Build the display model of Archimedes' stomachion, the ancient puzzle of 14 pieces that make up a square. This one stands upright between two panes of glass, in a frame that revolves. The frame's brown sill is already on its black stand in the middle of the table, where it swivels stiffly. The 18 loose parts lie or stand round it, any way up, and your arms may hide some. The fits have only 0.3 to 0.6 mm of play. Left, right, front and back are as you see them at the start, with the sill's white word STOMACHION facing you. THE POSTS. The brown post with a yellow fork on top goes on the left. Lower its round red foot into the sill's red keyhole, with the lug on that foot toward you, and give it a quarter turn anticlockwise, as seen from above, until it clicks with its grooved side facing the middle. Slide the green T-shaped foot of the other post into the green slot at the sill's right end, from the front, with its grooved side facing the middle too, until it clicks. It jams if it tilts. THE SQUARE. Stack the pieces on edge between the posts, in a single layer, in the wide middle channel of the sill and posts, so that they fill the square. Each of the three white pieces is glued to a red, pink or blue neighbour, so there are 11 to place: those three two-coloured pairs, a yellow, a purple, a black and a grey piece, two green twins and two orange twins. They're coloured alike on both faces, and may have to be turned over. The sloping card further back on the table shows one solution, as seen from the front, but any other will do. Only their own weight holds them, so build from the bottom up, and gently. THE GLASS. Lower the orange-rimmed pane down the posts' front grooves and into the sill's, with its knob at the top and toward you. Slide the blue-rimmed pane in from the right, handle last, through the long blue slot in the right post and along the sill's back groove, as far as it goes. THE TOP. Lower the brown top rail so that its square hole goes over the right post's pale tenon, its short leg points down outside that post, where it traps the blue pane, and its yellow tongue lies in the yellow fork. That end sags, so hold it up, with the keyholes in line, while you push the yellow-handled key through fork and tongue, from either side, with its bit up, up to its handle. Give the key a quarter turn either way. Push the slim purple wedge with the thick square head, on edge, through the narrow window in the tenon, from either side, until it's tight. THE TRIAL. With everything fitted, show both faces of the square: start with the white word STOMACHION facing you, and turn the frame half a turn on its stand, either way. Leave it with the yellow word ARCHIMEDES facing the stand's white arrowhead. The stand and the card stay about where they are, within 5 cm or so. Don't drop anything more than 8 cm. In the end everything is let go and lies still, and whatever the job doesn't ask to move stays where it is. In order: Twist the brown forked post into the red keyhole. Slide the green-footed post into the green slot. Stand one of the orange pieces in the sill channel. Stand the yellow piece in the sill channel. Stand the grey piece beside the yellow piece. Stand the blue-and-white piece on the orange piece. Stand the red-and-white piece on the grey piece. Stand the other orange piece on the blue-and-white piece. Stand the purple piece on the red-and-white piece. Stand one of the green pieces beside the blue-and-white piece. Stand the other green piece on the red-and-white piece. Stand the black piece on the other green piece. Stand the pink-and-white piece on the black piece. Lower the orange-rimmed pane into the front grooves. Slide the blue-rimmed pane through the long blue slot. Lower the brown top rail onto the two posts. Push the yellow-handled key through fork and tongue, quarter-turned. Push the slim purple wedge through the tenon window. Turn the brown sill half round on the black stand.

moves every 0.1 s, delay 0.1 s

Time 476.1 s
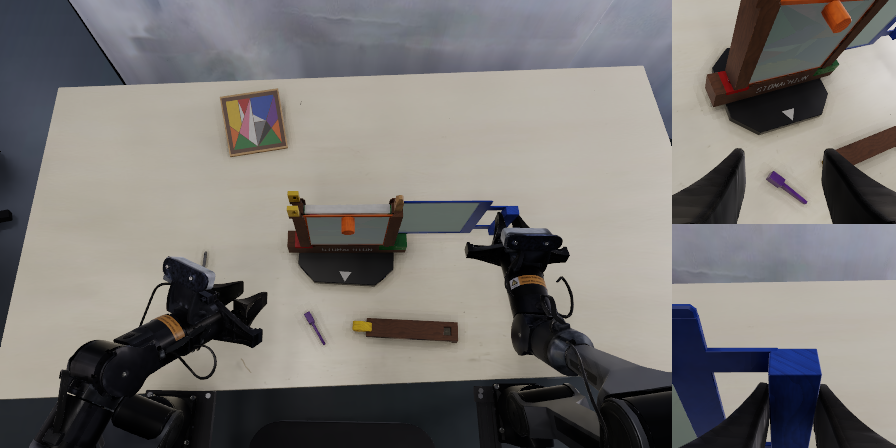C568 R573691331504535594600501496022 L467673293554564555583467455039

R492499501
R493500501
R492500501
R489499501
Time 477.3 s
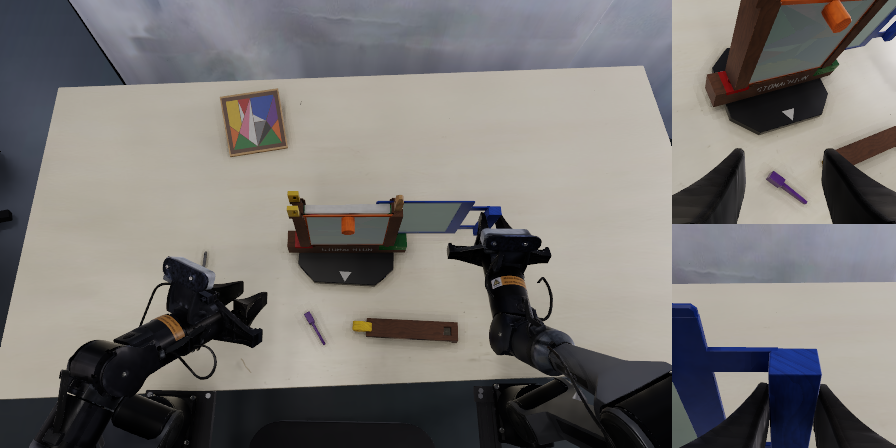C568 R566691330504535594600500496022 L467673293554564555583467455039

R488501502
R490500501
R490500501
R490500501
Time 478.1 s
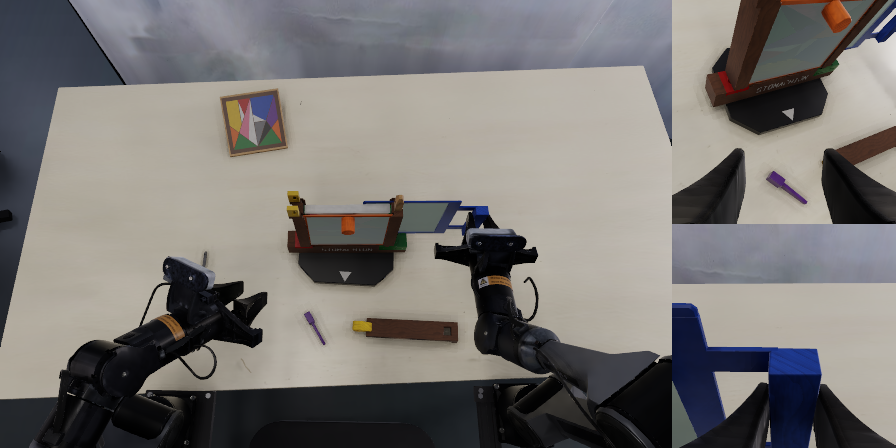C568 R561691330504535594600499496022 L467673293554564555583467455039

R489501501
R489501501
R489500501
R489501501
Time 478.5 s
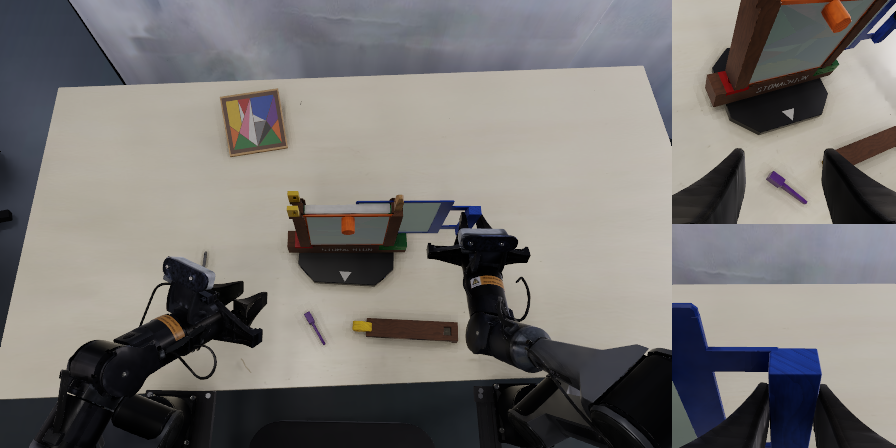C568 R557691331504534594600499496022 L467673293554564555583467455039

R492501501
R492501501
R491501501
R489501501
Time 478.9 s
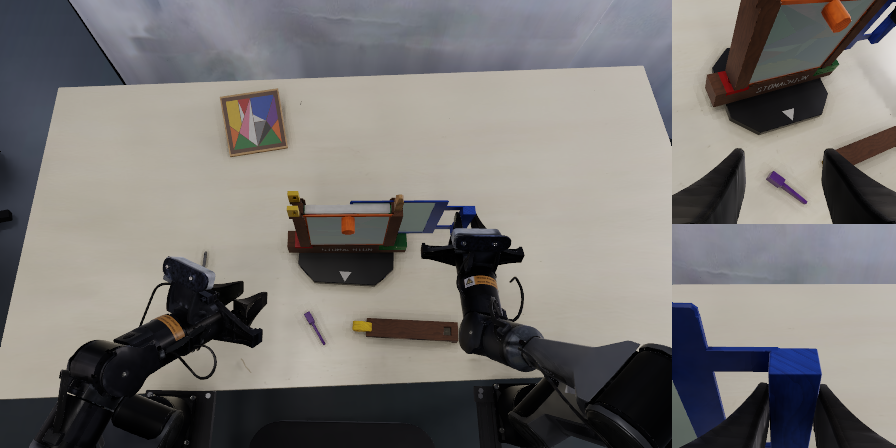C568 R555691331504534594600499496022 L467673293554564555583467455039

R489501501
R489501501
R489501501
R489501501
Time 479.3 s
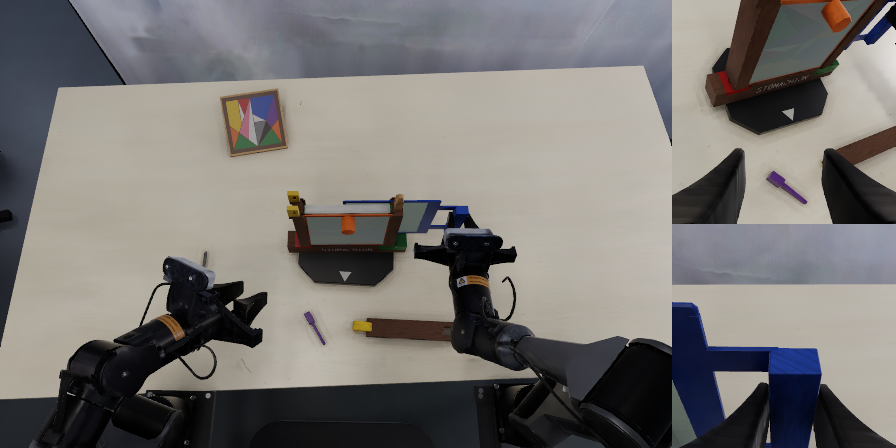C568 R552691331504534594600499496022 L467673293554564555583467455039

R491501500
R491501500
R491500501
R490500501
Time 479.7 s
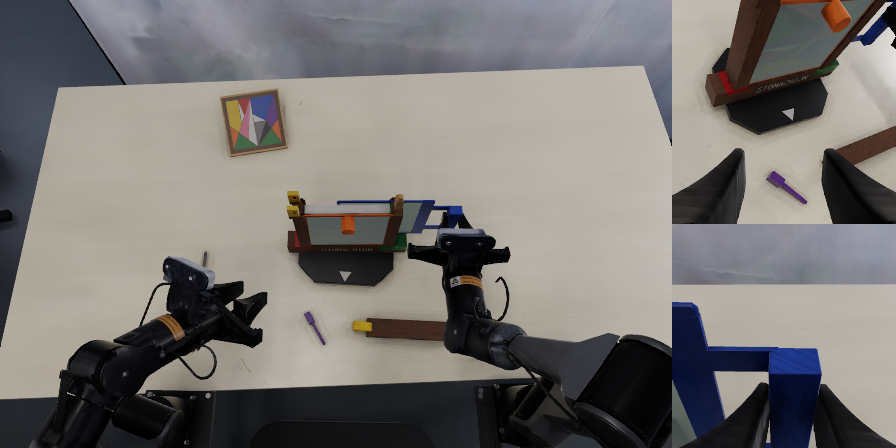C568 R550691331504534594600499496022 L467673293554564555583467455039

R489501501499499501490
R489501501
R489500501
R489500500
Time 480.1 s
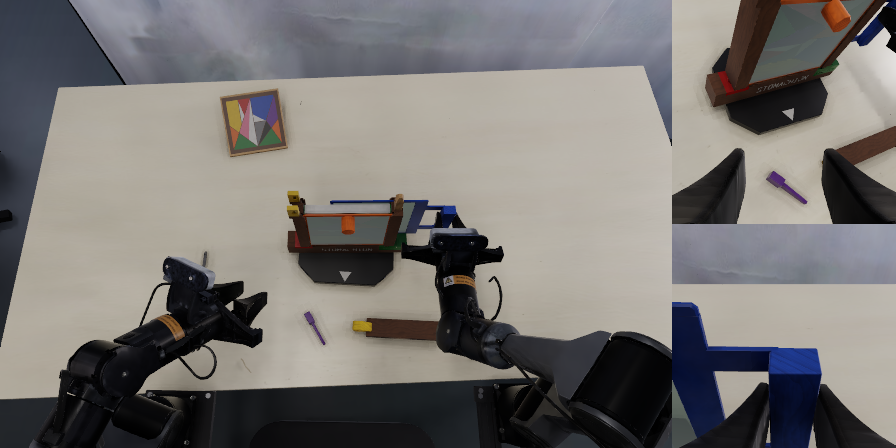C568 R547691331504535594600499496022 L467673293554564555583467455039

R491501500
R491501500
R490501501
R489500501
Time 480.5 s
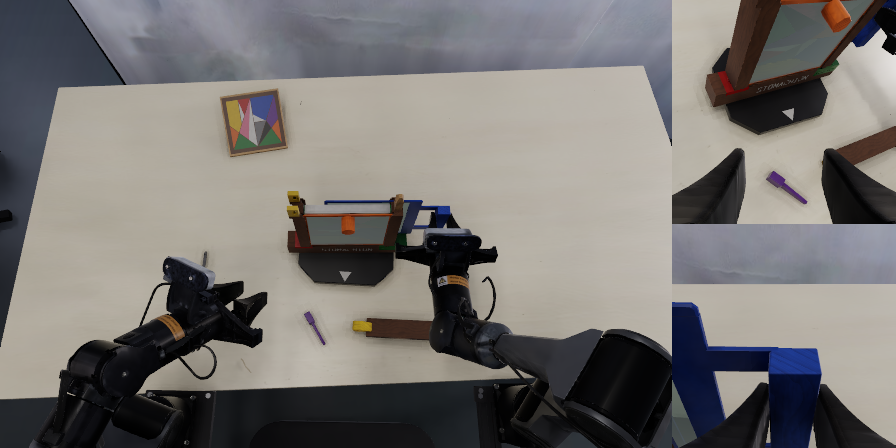C568 R544691331504535594600499496022 L467673293554564555583467455039

R489500501
R489501501
R489501501
R489500500
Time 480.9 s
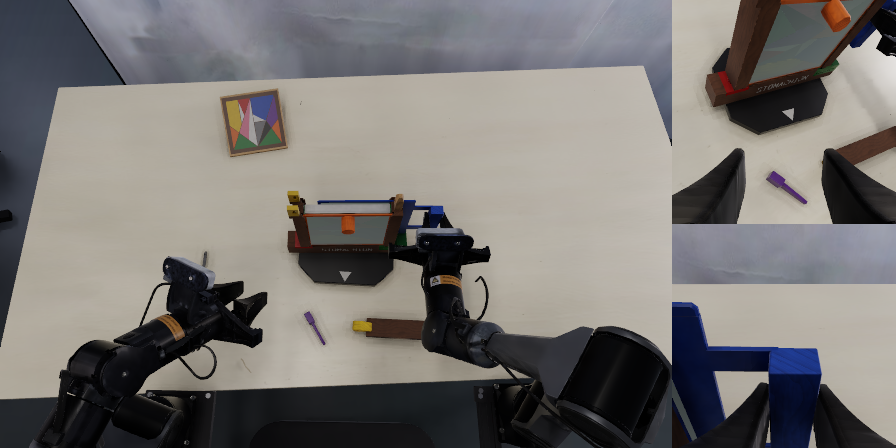C568 R541691331504535594600499496022 L467673293554564555583467455039

R490500501
R491500501
R490500501
R489500501
